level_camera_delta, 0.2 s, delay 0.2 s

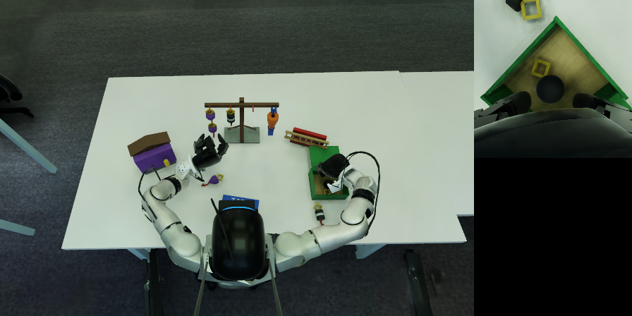R 322 935 417, 4 99 -12, -72 11 69, 44, tips -30 60 130, -31 112 124, -56 44 53. L -106 842 546, 2 9 100, 100 -3 -2, 47, tips 27 55 123, 31 114 125, 53 41 49. Camera 995, -2 88 48, 100 2 0

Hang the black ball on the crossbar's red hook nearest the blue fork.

R504532496500507501507t500500500i500499500 L500500500500500500506t500501500i500499500
